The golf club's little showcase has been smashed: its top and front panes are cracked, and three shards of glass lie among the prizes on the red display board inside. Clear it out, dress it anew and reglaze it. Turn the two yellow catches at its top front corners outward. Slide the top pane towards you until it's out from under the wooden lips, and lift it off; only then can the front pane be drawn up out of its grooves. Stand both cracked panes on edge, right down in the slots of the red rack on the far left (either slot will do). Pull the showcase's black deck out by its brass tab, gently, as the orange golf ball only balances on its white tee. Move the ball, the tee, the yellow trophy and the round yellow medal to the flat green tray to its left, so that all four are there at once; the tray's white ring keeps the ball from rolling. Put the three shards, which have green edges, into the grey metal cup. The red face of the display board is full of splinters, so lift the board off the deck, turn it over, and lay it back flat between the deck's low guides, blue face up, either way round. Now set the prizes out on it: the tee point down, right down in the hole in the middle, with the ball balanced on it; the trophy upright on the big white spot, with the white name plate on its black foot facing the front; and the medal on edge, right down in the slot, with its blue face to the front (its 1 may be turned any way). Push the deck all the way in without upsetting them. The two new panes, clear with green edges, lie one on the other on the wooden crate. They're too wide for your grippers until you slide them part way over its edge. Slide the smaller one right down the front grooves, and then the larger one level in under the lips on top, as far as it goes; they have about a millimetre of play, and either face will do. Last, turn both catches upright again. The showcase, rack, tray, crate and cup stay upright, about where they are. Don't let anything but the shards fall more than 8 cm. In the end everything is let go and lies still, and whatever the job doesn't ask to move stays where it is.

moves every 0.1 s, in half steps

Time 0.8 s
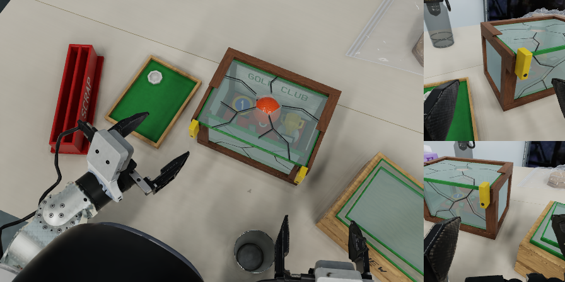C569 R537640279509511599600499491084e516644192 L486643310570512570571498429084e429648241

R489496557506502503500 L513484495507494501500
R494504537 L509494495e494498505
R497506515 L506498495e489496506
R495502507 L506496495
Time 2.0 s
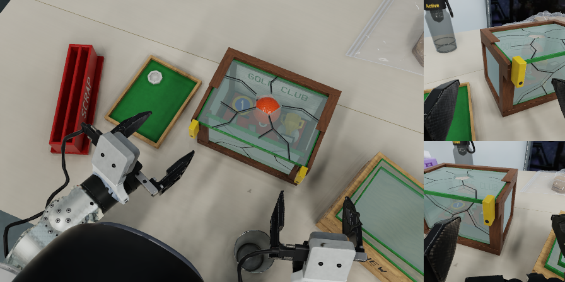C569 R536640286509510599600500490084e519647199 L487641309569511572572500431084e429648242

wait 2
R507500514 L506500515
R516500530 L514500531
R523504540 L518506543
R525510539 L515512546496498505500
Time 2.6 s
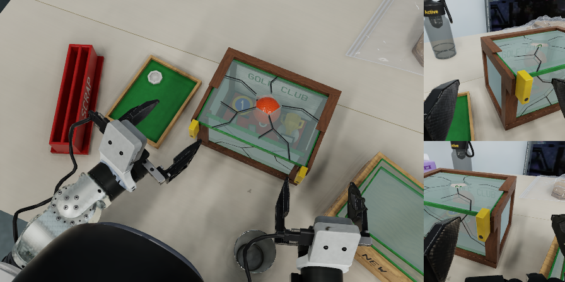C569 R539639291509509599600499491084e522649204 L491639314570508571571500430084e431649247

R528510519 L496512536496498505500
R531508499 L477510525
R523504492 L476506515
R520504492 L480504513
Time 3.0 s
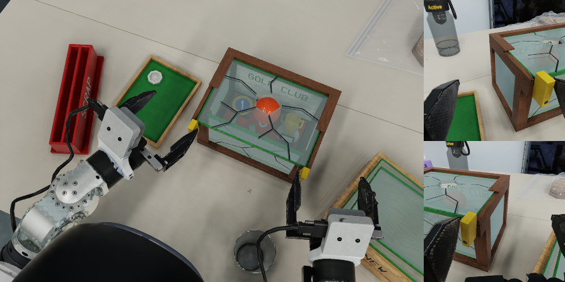C569 R542640292509510599600500491084e524649206 L489641317570511571571500430084e431649250

R522506491 L478504514
R526508489 L476506515e480490501
R520506492 L481506512e483492502
R517508493 L485510510
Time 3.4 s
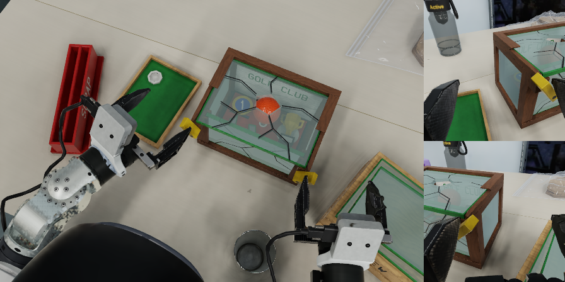C569 R545640291509510599600500491084e525648205 L486641318570511570571500429084e428648250

R517512493 L484512513
R517516493 L482514514
R517516493 L483516511
R512510494 L487512509
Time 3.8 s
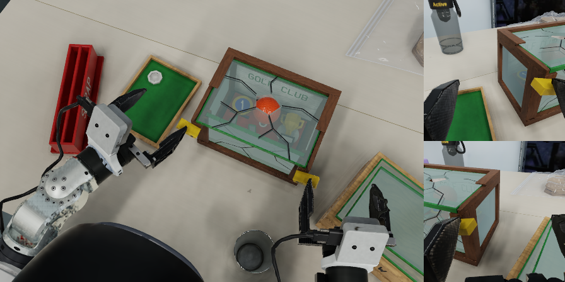C569 R547642291509510599600500491084e525648204 L484643319570510571571499430084e428648249

R509506495 L490508507
R505504497 L493504508
R505504497 L494504505
R505504497 L494504505
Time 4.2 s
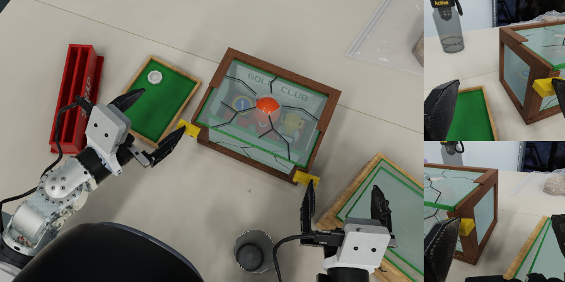C569 R547642290510510599600500490084e525648204 L484643320570510571572499430084e428648249

R505504497 L494504505
R504502498 L494502505
L496502505
hold
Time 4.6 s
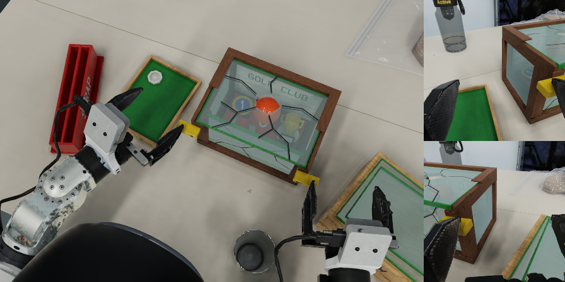C569 R548643290510510599599500490084e525648204 L483643320569511572572500431084e427648249

hold
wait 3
R494498489 L496498488
R489496479 L492494477
R484492470 L488490468
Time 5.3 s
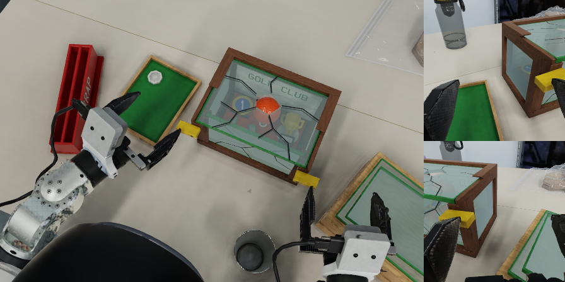C569 R547643287510512599599500490084e524647202 L482644318568512572572500431084e426647247

R482486471 L490486467
R486482482499490498500 L500482462514506502500
R488478495496478497500 L512478458526510507500
R488480499489468497500 L525474440548518518500
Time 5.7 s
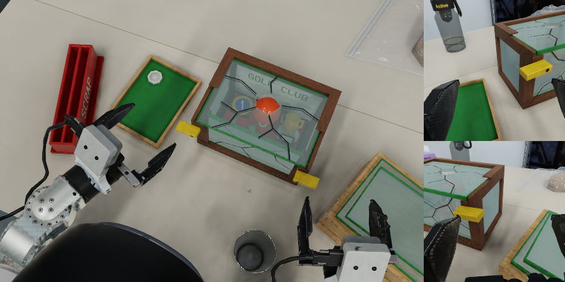C569 R545641285503514599600498498084e526645199 L481643312570509571570510430084e424645241

R490484498487464496500 L534470426560524525500
R490490498482460496500 L545468418573530532500
R492496497480458497500 L553472420577532534500
R493508495476458497500 L563482435579532535500
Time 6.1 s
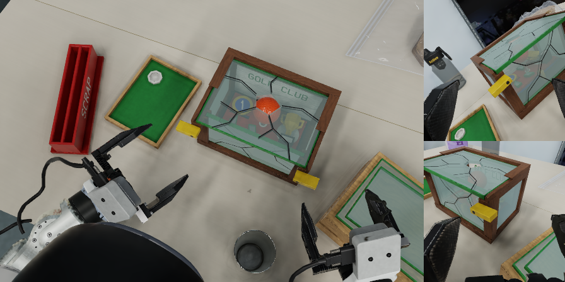C569 R542639284478525594597495524084e538641201 L489638300581497559552553432084e421642238

R493520495474458498500 L568492449577530534500
R494528497474464498500 L577502471577530534500
R494536497475468500500 L582514484576530537500
R496530497484478499500 L590524505574528538500
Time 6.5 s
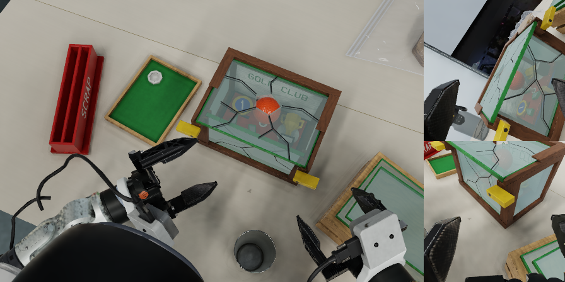C569 R540644283458539582589500546084e546635204 L503637296591491540526588461084e424645249

R502522499489486497500 L592534517570526538500
R505510502496494497500 L581534521558522533500
R506500503 L568536518546520528500
R509496504 L544528511530514518500
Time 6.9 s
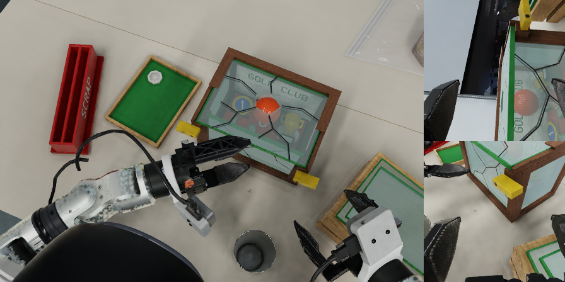C569 R539646283453542578586502550084e548634205 L517641300597497525505600493084e432647264

R507494505 L531520507520510512500
R509494504 L514510502508504507500
R509494504 L508502498
R508496503 L503498496
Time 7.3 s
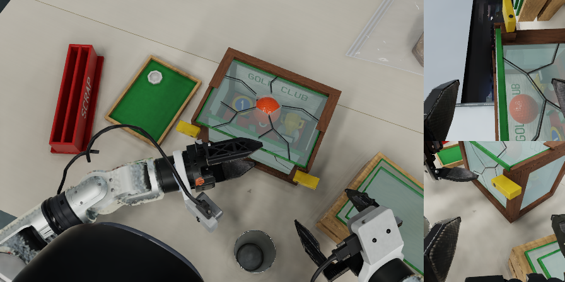C569 R540646283454542578586502550084e548634205 L519644301597501523499600499084e434647268

R505496502 L503496496
R503496501 L503494496
L503494496
L503494496
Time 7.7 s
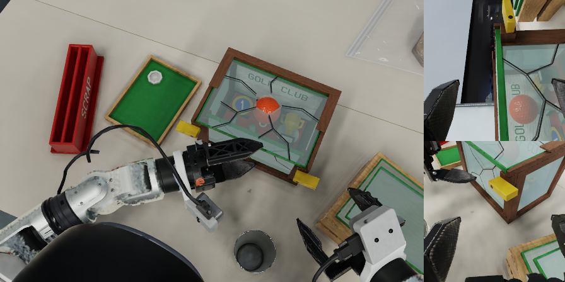C569 R540646283454541579587501550084e548634205 L519644301597501523499600500084e434647268

L502496499
hold
hold
L500498500499500498460
L500498500499500498460
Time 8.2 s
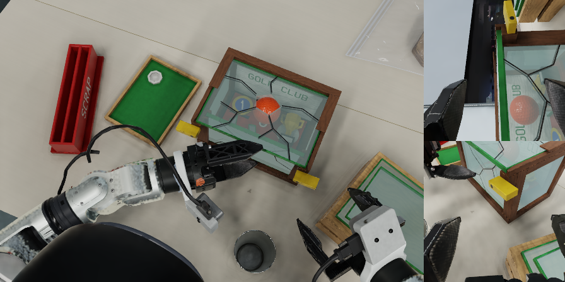C569 R540646283454541579587501550084e548634205 L519643301597501522499600500060e434647268

L500498500499500498460
L500500500499500498479
L500500500500500500491
hold
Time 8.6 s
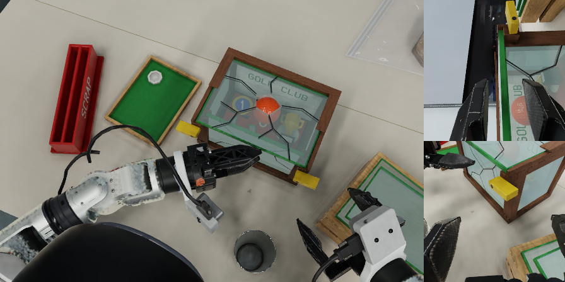C569 R540646283454541579587501550084e548634205 L519643301597500522500600500030e434647268

hold
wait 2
L518500504
L534496509499500498500
L543498514
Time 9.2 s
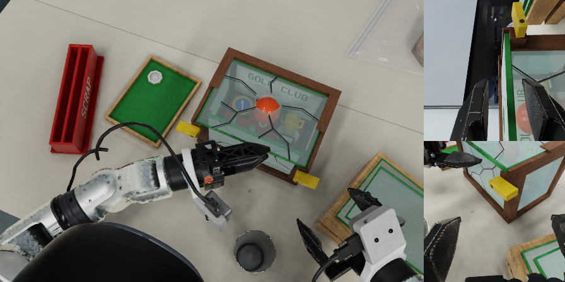C569 R540646283454541579587501550084e548634205 L523642301598498522502600499030e437648269

L540506511
L523510509
L509508504
L501504502
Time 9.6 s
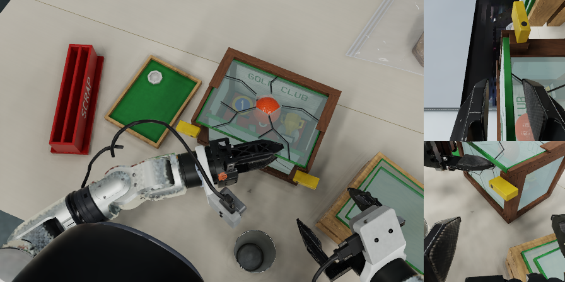C569 R540646283454541579587501550084e548634205 L527642302598499522501600498030e441648271

hold
hold
hold
hold
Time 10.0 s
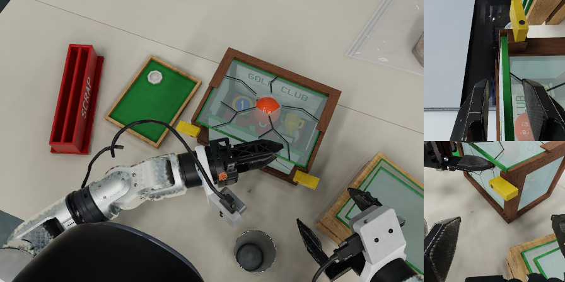C569 R540646283454541579587501550084e548634205 L527643302597500522501600499030e441648271

hold
L500500500502500499470
L500500500502500499470
L500498500500500500484
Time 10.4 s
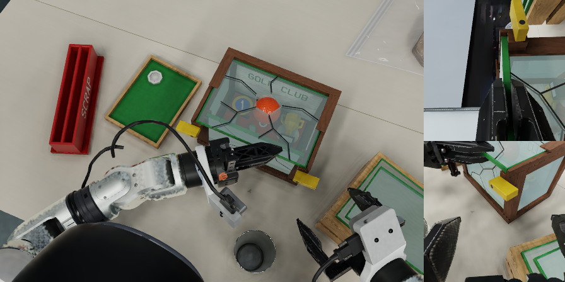C569 R540646283454541579587501550084e548634205 L527643302597499522501600500006e441648270

L500500500500500500495
L500500500500500500495
L500500500500500500495
L493500486
L488500472
L481500460
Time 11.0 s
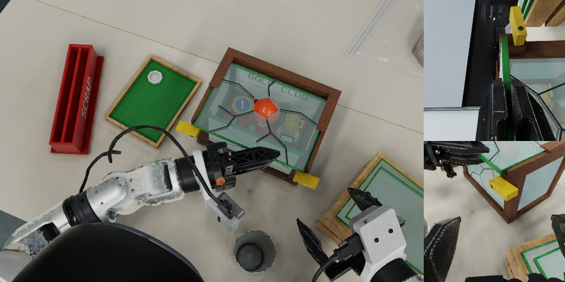C569 R540646283454542579587501550084e548634205 L526643300597499523501600499006e440649268

L481500456
L479500452
L479500452
L479500452
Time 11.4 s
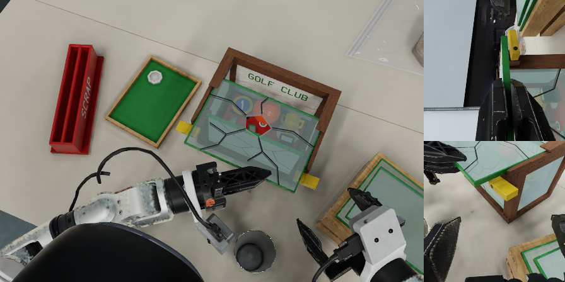C569 R540646283454542579587501550084e548634205 L522643293597499523501600500006e436649263

L480500454
L484500456
L486498460
L490486472
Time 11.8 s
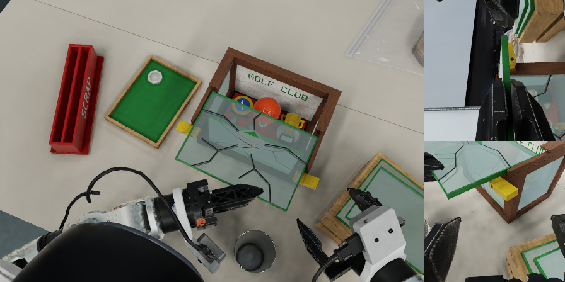C569 R540646283454542579587501550084e548634205 L519643287597500524500600500006e432649258

L494474480
L497464486
L498454488
L487452518498504496495
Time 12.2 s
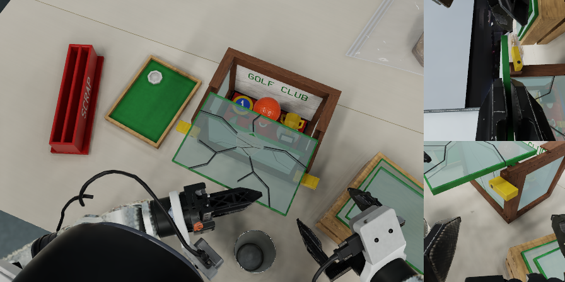C569 R540646283454542579587501550084e548634205 L519639285597502523498600499006e431648258

L476456549496506497495
L452456586490504498495
L438452605483504498495
L413448611474488489495
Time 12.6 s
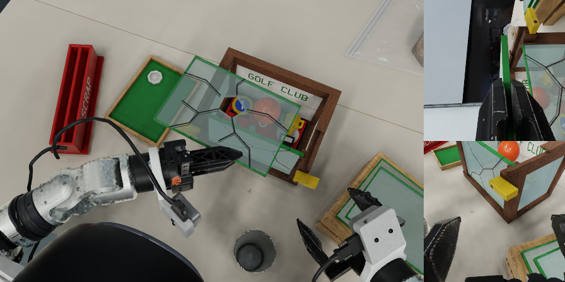C569 R540646283454542579587501550084e548634205 L510633300598506521495600493006e426642268

L398444603467476481495
L383442591463462472495
L376438587464456469495
L371436586462450470495
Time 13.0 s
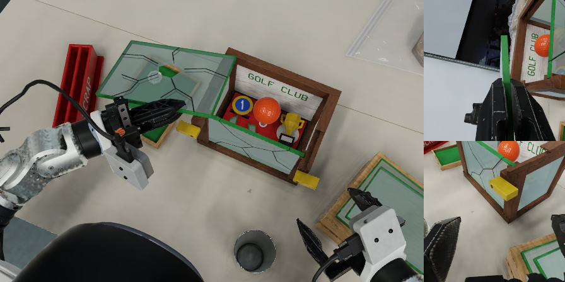C569 R540646283454542579587501550084e548634205 L490628316591503542511594469006e417636264

L370436584462450470495
L374440577458448468495e482488474
L374446575453446466495
L383454566447446463495
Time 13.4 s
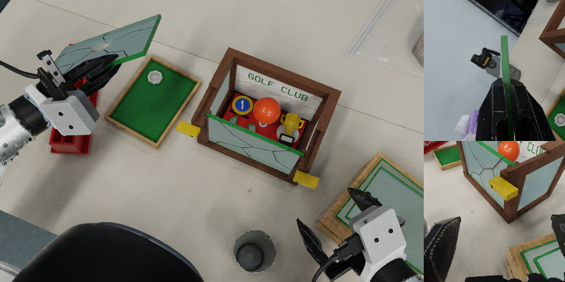C569 R540646283454542579587501550084e548634205 L468621329574505567540577451006e414634260

L392466557442450463495
L400470550442450463495
L402474547442450463495
L403474544442450463495
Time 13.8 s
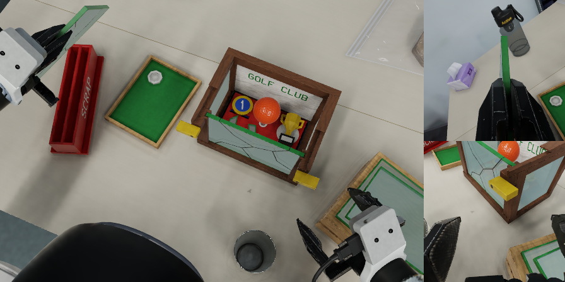C569 R540646283454542579587501550084e548634205 L452617338554519582570544444006e413629264

L402478545440448464495
L402490545439444462495
L408504539438444463495
L433538531439440466495
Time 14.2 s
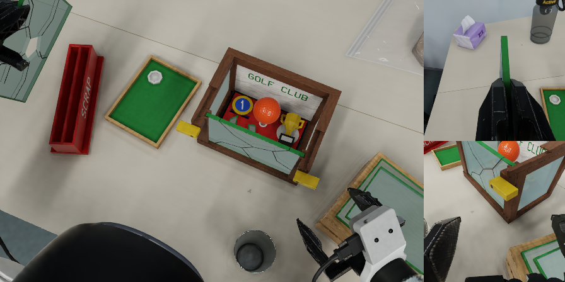C569 R540646283454542579587501550084e548634205 L438615346534538586592506461006e415622275

L456562523441438474495
L489582510450448483495
L504582498461460494495
L511550499479474495495
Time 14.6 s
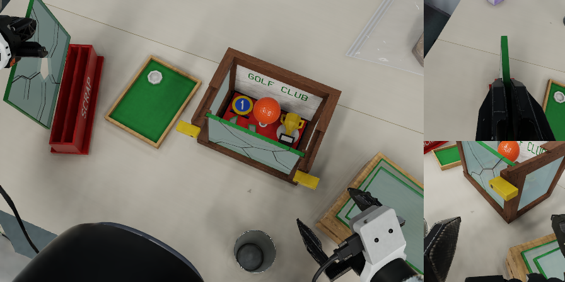C569 R540646283454542579587501550084e548634205 L436630347514560579599490490006e422623283

L504522500491484496495
L495502503497490499495e486494491
L497494504501494497495e484490490
L497490504
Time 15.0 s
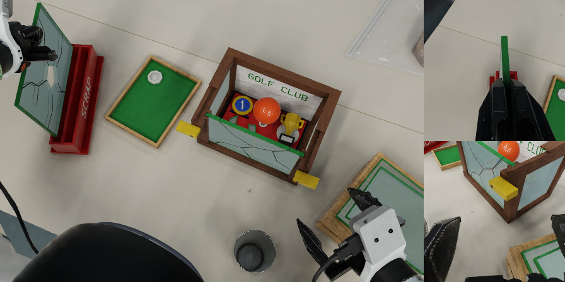C569 R540646283454542579587501550084e548634205 L436633347509563577599490496006e423624283

L500486504
L495486503
L493486504
L495490503
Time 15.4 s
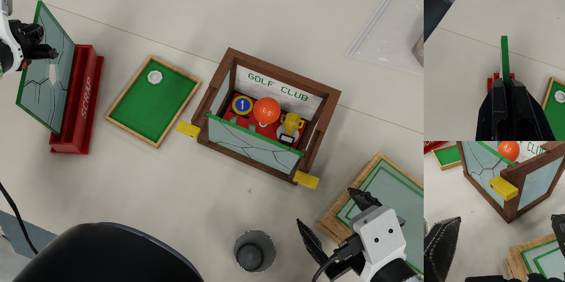C569 R540646283454542579587501550084e548634205 L437632347510562578599489496006e422624283

L496492502
L496496502
L498498501
hold
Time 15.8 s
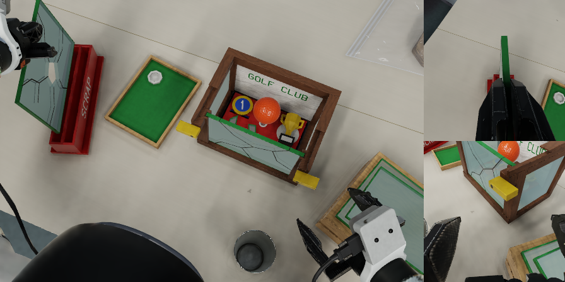C569 R540646283455542579587501550084e548634205 L436631348510562578599488497006e422624283

hold
hold
L499504498496502502495
L501510497492504502495
L504520498492504502495
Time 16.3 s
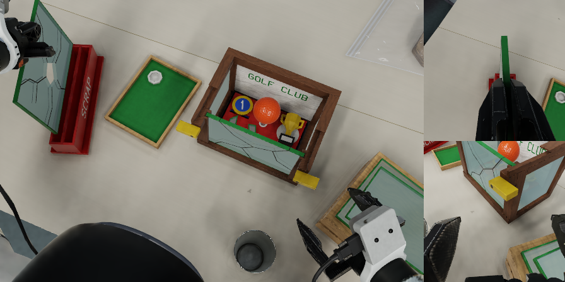C569 R540646283455542579587501550084e548634205 L436632348510563577599489496006e422623283

L505530497e484500483
L504536500e481508476
L505536502
L507520505
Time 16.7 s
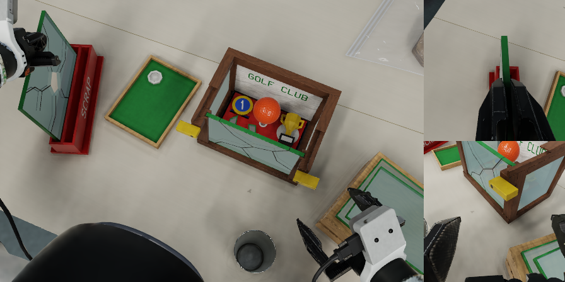C569 R540646283455542579587501550084e548634205 L436638347510565575599489496006e420624280

L505520502
L504520500
L504520500e491506487
L504518500e491504487
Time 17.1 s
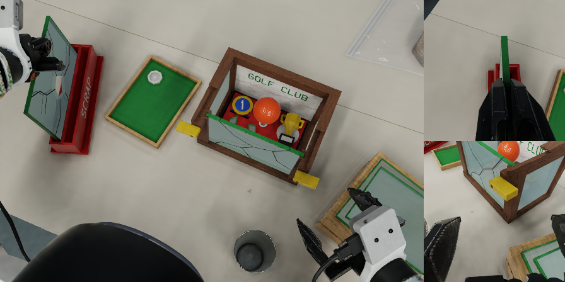C569 R540646283455542579587501550084e548634205 L436641347510565575599489496006e419626279

L504512500
L505508502
L503514501
L502514499
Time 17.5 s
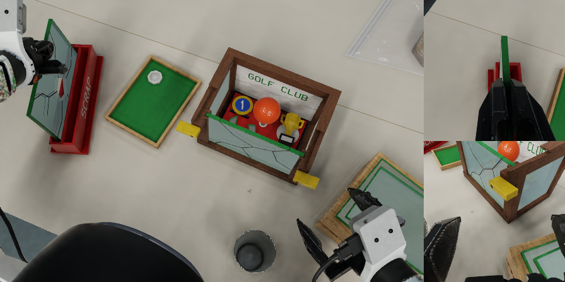C569 R540646283455542579587501550084e548634205 L436643347510565575599489496006e418626278

L502510499
L504504500
L502504499
L502504499
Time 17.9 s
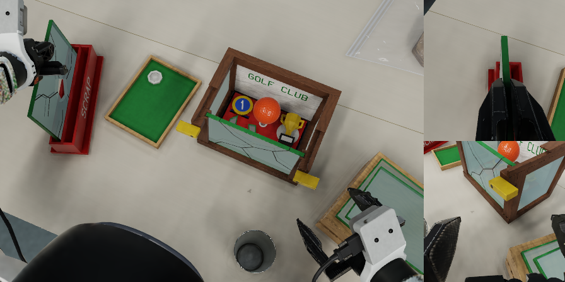C569 R540646283455542579587501550084e548634205 L437644347510565576599489496006e418626277

L502504499
L502504499
L501504497
hold
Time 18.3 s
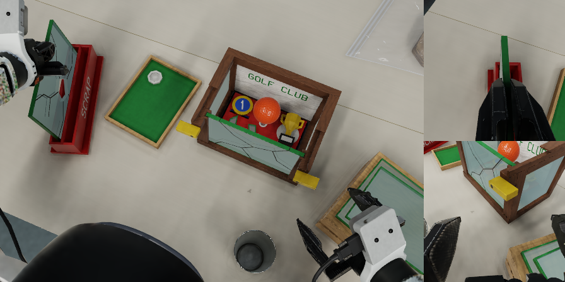C569 R540646283455542579587501550084e548634205 L437644347510564576599489496006e419627277

hold
hold
hold
L500488491500500500525
L499472485500500500525
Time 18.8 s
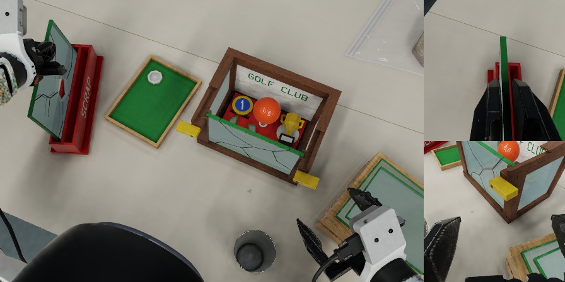C569 R540646283455542579587501550084e548634205 L437643347510564576599488496019e418626277

L501458479500502500518
L498454479
L525458475504518503500
L552464470509534504500
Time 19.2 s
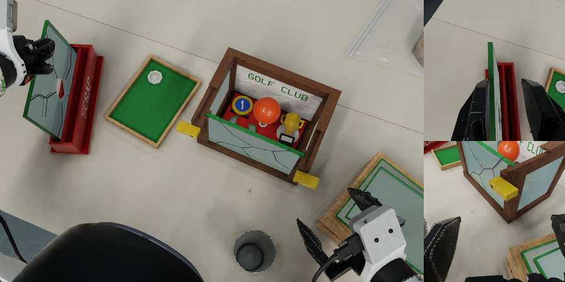C569 R540646283455542579587501550084e548634205 L439636343514563577599489491029e417624277

L589460458515556510500
L612454446520572512500e483468493
L618456441509582513500e481440503
L612462442499582516500
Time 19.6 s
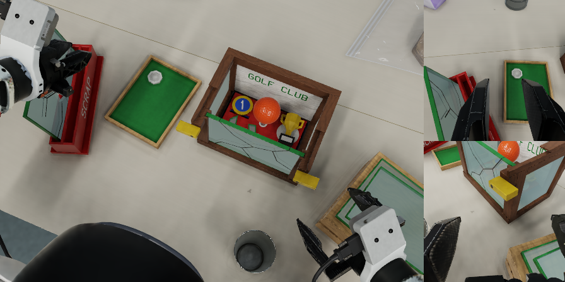C569 R540646283455542579587501550084e548634205 L458627335543557570586498449029e415618278

L599476448482578516500
L583502447468576521500
L581530453475572526500e526434529
L590544457490572523500e536470535
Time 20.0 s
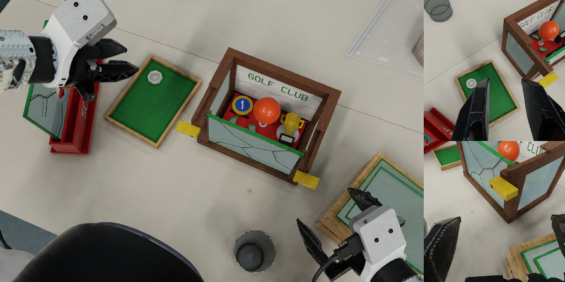C569 R540646283455542579587501550084e548634205 L478622325565566538550500413029e420605285

L607556460508574516500
L617554461519576510500
L612556464518576500500
L608550468511576492500
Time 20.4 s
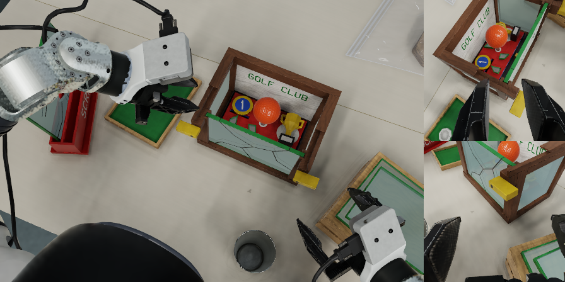C569 R540646283455542579587501550084e548634205 L499631316575566506502507400029e429609292

L585554476500566487500
L566550484493556486500
L545542492489542488500
L537536494489536488500
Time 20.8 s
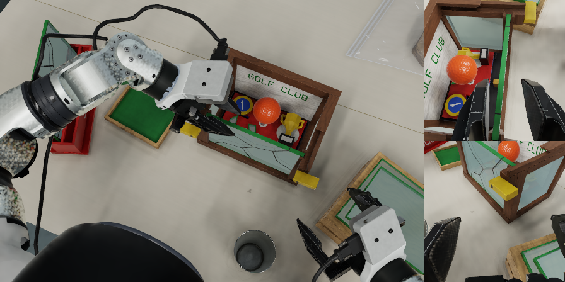C569 R540646283455542579587501550084e548634205 L512640310577559476469501405029e439616295

L525524500493526490500
L520516503495520491500
L510506506498510496500
L505498506
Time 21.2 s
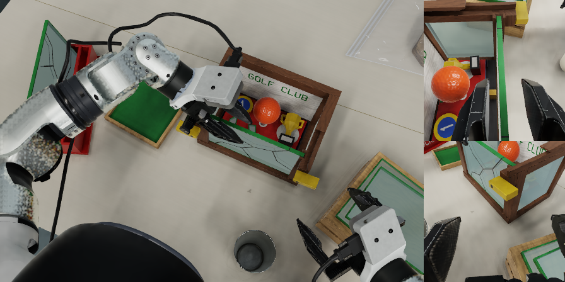C569 R540646283455542579587501550084e548634205 L515644309576554464458499409029e445619296

L501494506
L503492505
L503492505
L503492505
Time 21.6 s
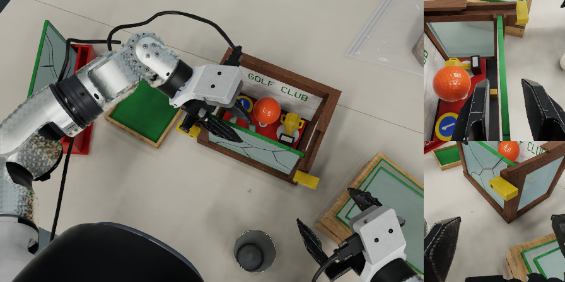C569 R540646283455542579587501550084e548634205 L515644310576555464458499409029e445619296

L503494505
L502496504
hold
hold
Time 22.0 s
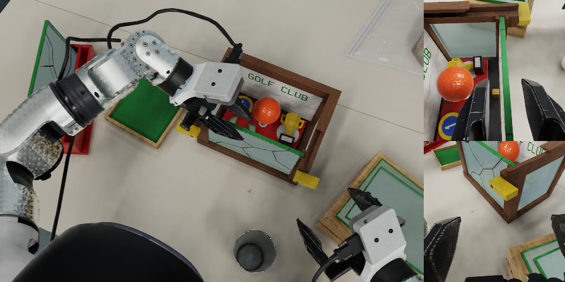C569 R540646283455542579587501550084e548634205 L515643310576555465458500409029e445619296

hold
L514508493
L527518486
L530524484
L528524485
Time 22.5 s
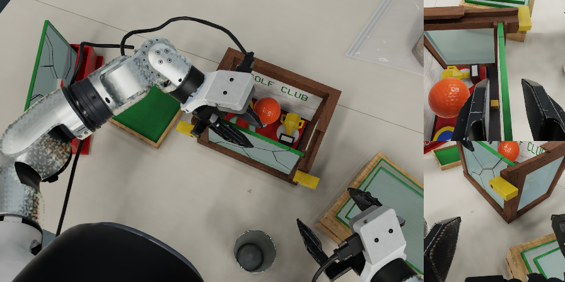C569 R540646283455542579587501550084e548634205 L519645307576554463457500410029e448620296

L515518494
L506512499
L499508503
L500504500
